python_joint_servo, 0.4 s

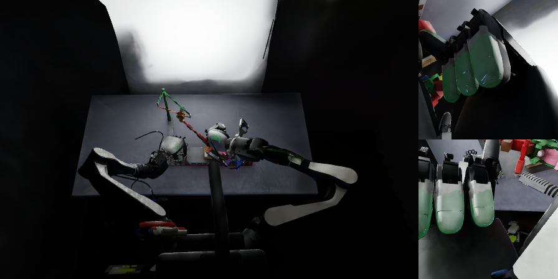R joints -7 -48 31 -9 -24 -118, 398 -80 226, 38 -22 -90, -21 -97 15, 84, tips 25 124 70, 31 14 81, 15 70 -3, 30 67 -19, 44 66 -31. L joints 59 -66 54 -26 -57 64, 386 111 32, 4 -51 -86, 96 -22 17, 0, tips 9 -86 82, 7 -60 84, 16 -80 19, 36 -79 13, 54 -79 7. Camera -132 25 1203, 46 -3 -89, -1 -100 2
right.servo_j([-0.117, -0.842, 0.535, -0.159, -0.423, -2.066])
right.gripper.move(0.084)
right.move_thumb(0.025, 0.124, 0.070)
right.move_index(0.031, 0.014, 0.081)
right.move_middle(0.015, 0.070, -0.003)
right.move_ring(0.030, 0.067, -0.019)
right.move_little(0.044, 0.066, -0.031)
left.servo_j([1.023, -1.151, 0.951, -0.458, -0.995, 1.123])
left.gripper.move(0.000)
left.move_thumb(0.009, -0.086, 0.082)
left.move_index(0.007, -0.060, 0.084)
left.move_middle(0.016, -0.080, 0.019)
left.move_ring(0.036, -0.079, 0.013)
left.move_little(0.054, -0.079, 0.007)

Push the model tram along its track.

right.gripper.move(0.089)
right.move_index(0.031, 0.015, 0.081)
left.servo_j([0.999, -1.174, 0.938, -0.481, -0.983, 1.160])
